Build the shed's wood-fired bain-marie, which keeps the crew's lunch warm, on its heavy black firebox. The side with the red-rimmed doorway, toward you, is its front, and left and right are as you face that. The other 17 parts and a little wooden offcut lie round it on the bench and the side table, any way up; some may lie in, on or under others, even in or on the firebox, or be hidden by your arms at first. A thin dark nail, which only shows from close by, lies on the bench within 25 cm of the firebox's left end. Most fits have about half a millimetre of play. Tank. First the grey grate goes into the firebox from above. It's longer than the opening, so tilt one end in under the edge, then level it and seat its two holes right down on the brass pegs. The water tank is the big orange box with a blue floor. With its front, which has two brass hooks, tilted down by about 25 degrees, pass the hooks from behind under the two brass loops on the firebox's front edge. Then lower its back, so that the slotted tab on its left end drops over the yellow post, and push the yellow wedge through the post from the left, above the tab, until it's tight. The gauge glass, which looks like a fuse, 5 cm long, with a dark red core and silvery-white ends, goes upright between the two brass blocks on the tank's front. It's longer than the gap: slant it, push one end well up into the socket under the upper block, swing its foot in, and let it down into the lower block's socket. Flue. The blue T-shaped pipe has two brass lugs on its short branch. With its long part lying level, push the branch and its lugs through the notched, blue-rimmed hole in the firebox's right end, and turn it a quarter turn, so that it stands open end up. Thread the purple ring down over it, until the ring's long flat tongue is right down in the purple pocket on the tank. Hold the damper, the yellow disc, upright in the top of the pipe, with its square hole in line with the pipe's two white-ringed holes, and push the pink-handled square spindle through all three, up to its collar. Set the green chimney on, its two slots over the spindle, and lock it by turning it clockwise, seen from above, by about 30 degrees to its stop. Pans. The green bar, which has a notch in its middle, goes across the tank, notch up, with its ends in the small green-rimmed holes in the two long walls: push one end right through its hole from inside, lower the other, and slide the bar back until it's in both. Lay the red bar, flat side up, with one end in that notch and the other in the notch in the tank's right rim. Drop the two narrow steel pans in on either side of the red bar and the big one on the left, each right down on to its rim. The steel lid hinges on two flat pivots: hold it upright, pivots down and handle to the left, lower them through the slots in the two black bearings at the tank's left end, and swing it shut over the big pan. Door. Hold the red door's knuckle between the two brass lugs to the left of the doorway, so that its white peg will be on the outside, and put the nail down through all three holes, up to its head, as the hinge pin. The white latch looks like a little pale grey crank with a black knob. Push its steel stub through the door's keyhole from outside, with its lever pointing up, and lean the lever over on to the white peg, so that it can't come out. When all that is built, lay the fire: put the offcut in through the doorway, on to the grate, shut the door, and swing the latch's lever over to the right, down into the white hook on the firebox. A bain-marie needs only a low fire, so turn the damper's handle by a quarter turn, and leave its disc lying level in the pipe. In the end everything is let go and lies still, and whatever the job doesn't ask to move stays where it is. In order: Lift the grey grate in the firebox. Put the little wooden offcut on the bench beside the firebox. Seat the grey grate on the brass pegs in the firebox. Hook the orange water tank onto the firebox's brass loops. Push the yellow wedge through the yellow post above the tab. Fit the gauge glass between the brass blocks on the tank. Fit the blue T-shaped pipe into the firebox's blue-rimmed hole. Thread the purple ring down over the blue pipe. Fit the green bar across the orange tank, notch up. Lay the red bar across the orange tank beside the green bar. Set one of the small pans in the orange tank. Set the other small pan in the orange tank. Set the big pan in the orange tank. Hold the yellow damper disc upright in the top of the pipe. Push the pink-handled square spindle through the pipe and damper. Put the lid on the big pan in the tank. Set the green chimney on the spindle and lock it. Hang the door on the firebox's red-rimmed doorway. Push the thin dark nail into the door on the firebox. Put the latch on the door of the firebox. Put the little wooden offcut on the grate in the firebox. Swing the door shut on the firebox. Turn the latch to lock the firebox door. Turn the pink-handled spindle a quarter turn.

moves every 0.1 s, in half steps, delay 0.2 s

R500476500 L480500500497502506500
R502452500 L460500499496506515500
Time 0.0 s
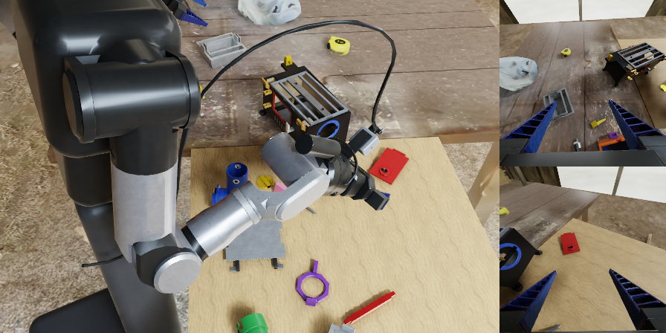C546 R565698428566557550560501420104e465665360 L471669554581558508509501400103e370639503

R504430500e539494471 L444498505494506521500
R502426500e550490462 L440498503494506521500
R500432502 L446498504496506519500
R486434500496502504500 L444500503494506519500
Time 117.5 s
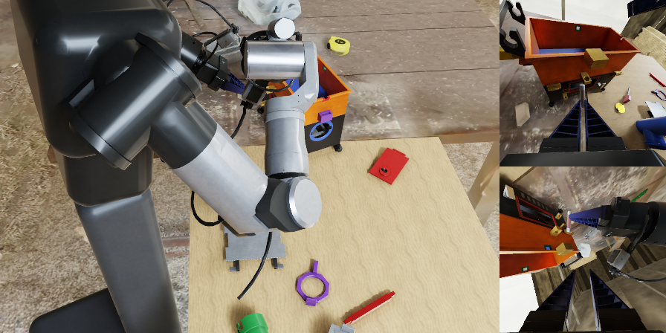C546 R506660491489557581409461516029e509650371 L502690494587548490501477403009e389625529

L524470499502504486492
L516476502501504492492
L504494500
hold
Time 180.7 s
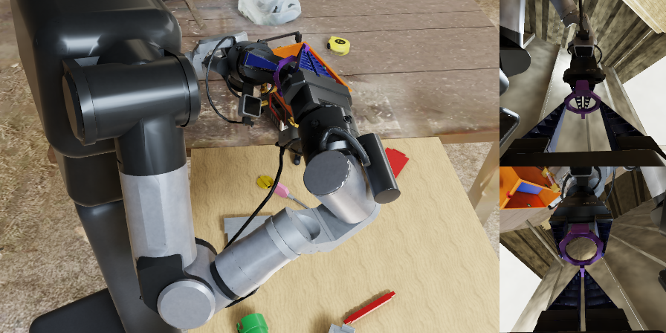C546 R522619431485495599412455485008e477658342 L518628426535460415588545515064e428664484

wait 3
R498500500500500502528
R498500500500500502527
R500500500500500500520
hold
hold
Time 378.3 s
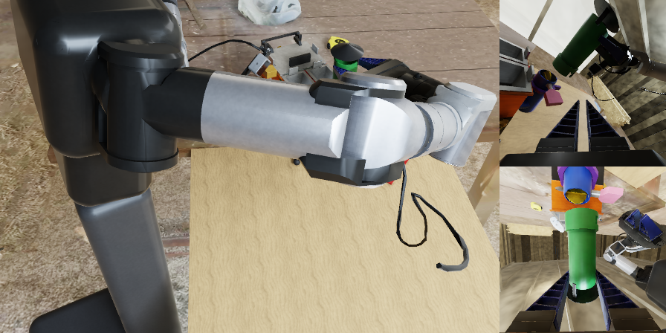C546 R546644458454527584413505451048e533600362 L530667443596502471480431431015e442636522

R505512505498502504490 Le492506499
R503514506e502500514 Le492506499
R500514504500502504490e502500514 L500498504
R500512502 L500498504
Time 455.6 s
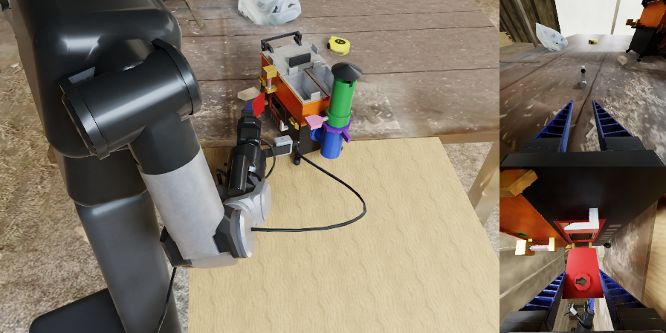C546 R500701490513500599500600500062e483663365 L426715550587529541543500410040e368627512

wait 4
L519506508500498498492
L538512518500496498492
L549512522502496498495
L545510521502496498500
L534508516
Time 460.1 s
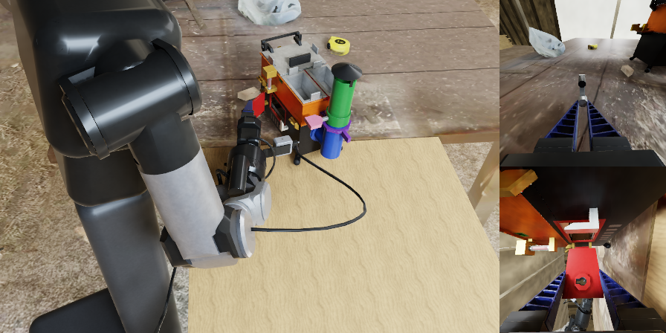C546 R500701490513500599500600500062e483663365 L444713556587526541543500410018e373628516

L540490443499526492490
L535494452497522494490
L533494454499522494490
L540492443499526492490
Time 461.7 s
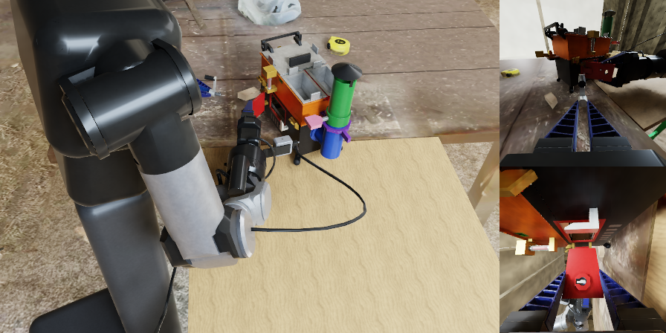C546 R500701490513500599500600500062e483663365 L475704511595508470471496405018e388634523

L536492449499524494490
L533492456499522494490
L531494458499520494490
L528494462499516494490
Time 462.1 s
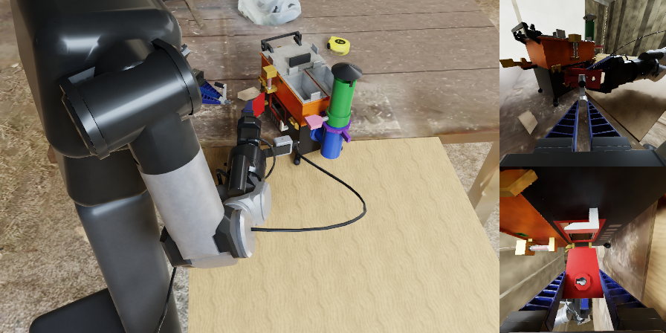C546 R500701490513500599500600500062e483663365 L482702502590504456456498410018e394636524

L521496469500514496490
L512500480498510498490
L512500484
L510502485500504500490
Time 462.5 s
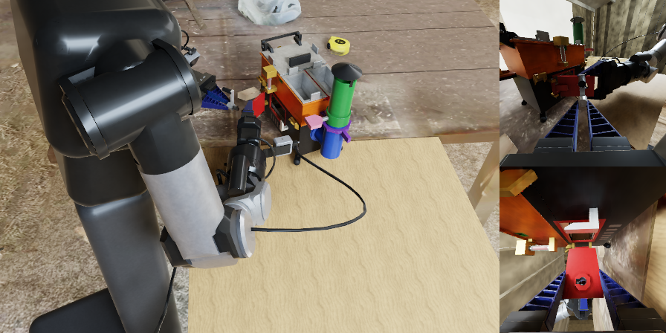C546 R500701490513500599500600500062e483663365 L488701494583500445445499417018e401639524

L512500482
L510500485
L507500487500504500490
L507500487
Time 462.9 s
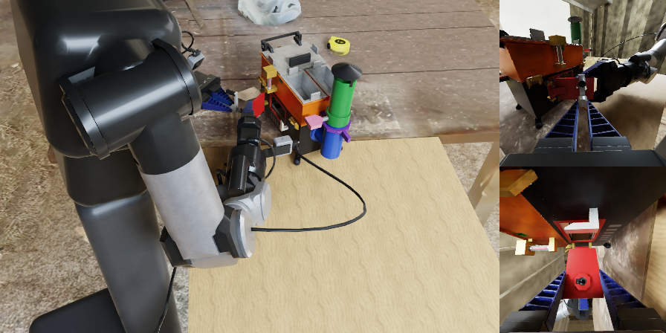C546 R500701490513500599500600500062e483663365 L490701492582500443443500418018e403640524

L509500489
L507502489498504500490
L505500491
L502500498
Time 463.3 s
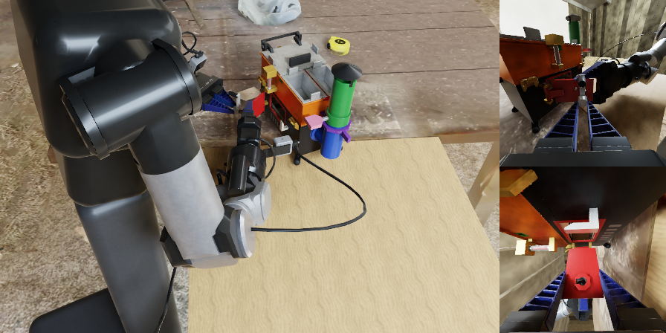C546 R500701490513500599500600500062e483663365 L492701490581500442442500419018e404640524

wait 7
L500500498
L500500496
L500500496
L500502496500502498490
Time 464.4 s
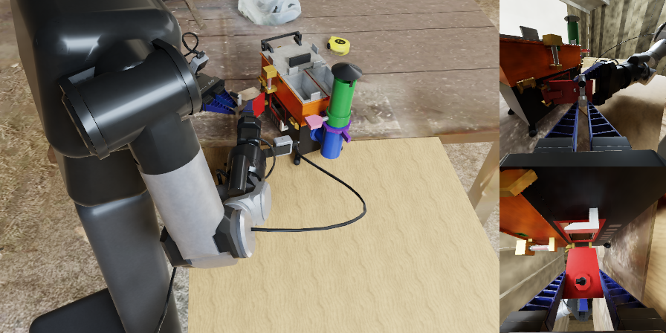C546 R500701490513500599500600500062e483663365 L492700489580500441441499420018e405640524

L504502498
L508500497
L506500497
L506500497
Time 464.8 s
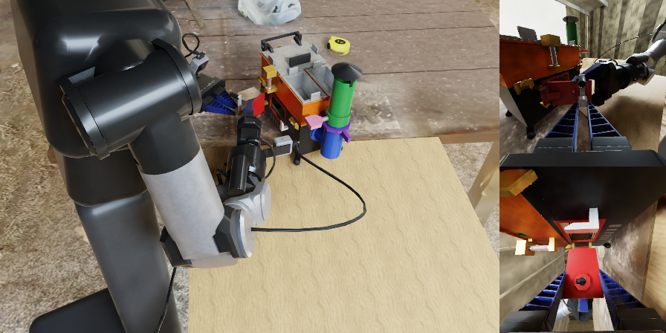C546 R500701490513500599500600500062e483663365 L492700489580499440440500420018e406641524

L506500497
L505500495
L505500495
L507498495
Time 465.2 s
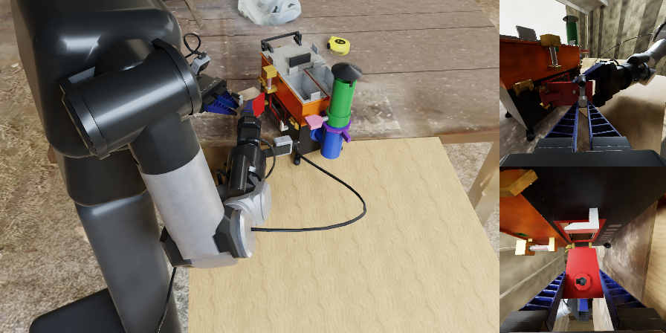C546 R500701490513500599500600500062e483663365 L493700488580499440440500420018e406641524

L507500495
L507500495
L506500497
L506500497
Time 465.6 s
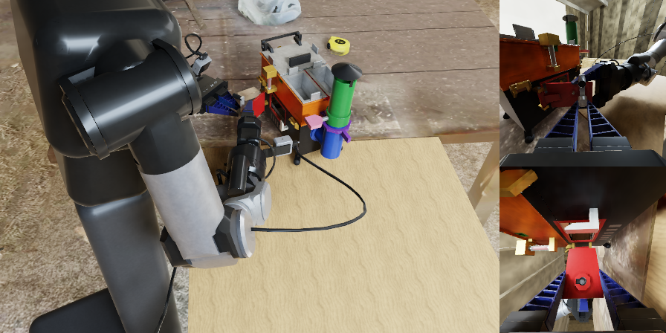C546 R500701490513500599500600500062e483663365 L494700488580499440440500420018e406641524

L505500495
L505498495
L507498495
L508500497
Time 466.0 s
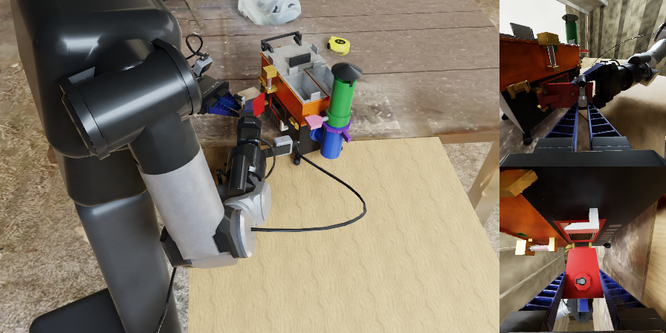C546 R500701490513500599500600500062e483663365 L495701487580499440440499420018e407641524

L505500495
L506500497
L506500497
L505498495
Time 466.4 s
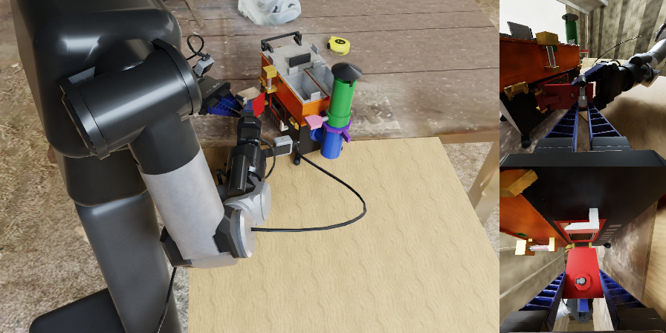C546 R500701490513500599500600500062e483663365 L496700486580499440440499420018e407641523

L504500498
L500500500
hold
hold
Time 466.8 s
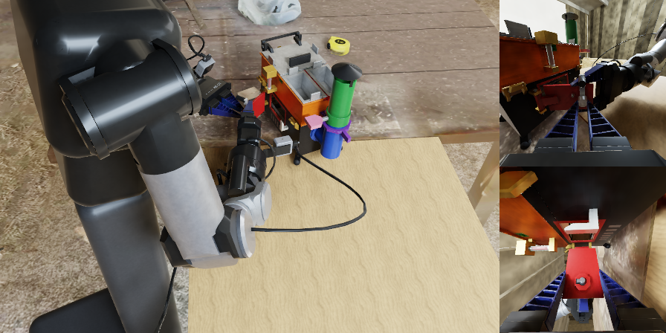C546 R500701490513500599500600500062e483663365 L496701486580499440440499420018e407642523

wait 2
L502500502491498507490
L502500502482498514490
R500500500500500500514 L502500502478500517490
R500500500500500500508 L500500502478500517490
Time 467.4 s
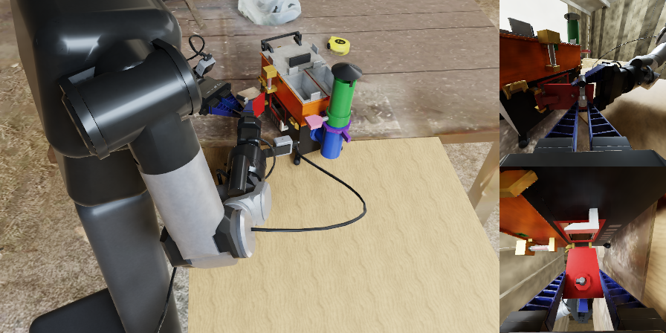C546 R500701490513500599500600500062e483663365 L496701486580499440440493420018e407642523

R505500495 L500500502485500512490
R509500493 L502500502493500507490
R511502493
R511502493 L500500500496500504490
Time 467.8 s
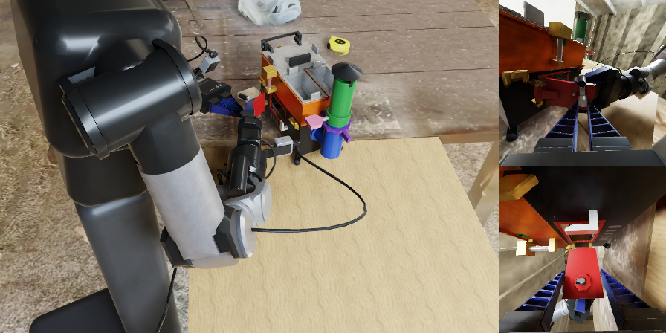C546 R500701489513500599500600500070e484663365 L496700486580499440442477422018e408641524

R511504493 L500500500493500505490
R509502493 L500500500495500505490
R506502497 L502502500487500510490
R502502500 L502500498476500517490
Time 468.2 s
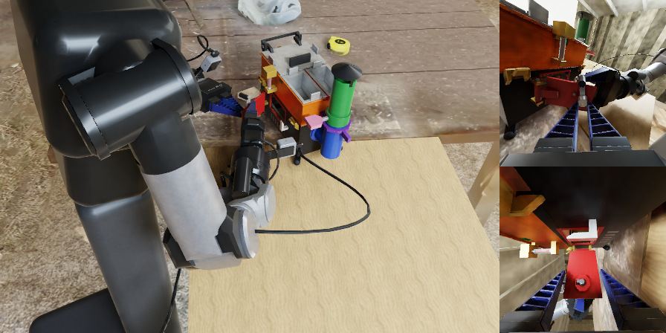C546 R502701488513500599500600500070e485662364 L496700486580499440442473423018e409641524

R500502500500500500477 L500502500474500519490
R502502500500500500477 L500502500474500519490
R502504498500500500488 L500502500478500517490
L502500500482500514490
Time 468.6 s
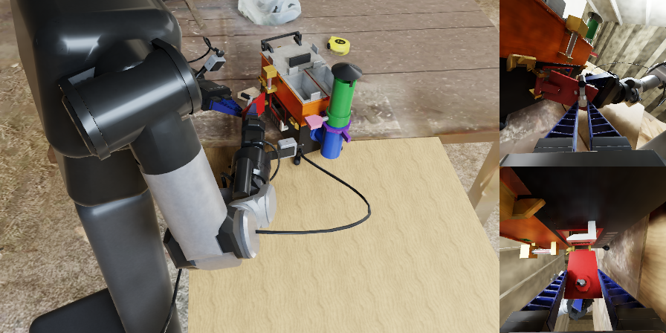C546 R502701488513500599500600500054e485662364 L496701486580499441447453429018e410641524

L502500500483500512490
L500500500485500512490
L498502500493500507490
hold
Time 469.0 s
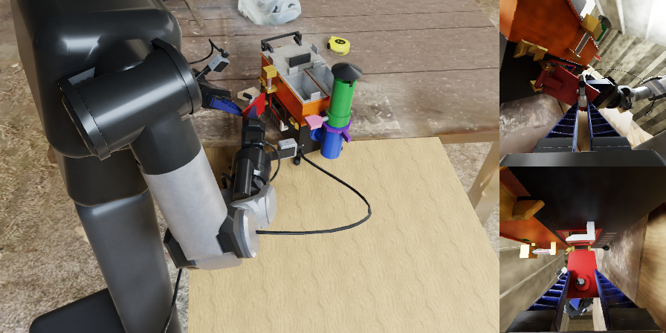C546 R502702488513500599500600500048e485662364 L496701486581499441452440436018e411641524

hold
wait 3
L500500500500500500514
L500500500500500500513
L500500500500500500511
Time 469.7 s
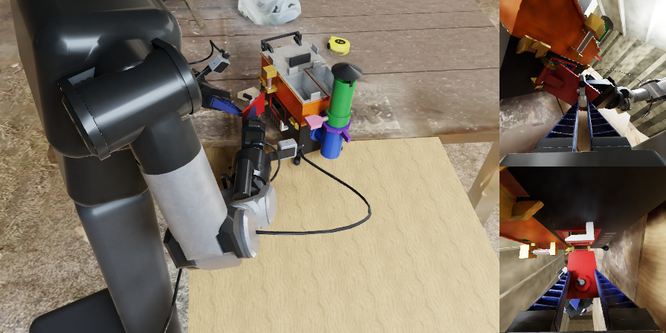C546 R502702488513500599500600500048e485662364 L496701486581499441454437438018e411641524

hold
hold
hold
hold
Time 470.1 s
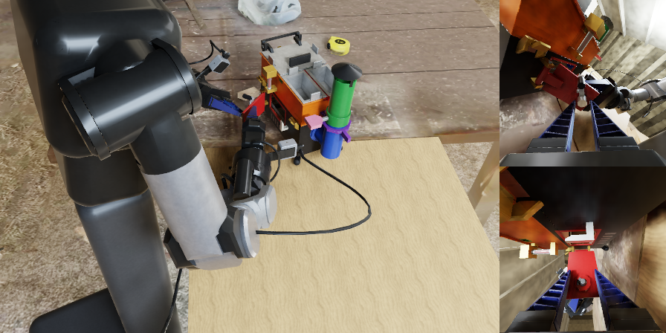C546 R502702488513500599500600500048e485662364 L496701486581499441454437438030e411641525

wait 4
L481502512
L463502527
L462512541509490505500
L473516545515480506500
L485514540519476504500
L492516535521474504500
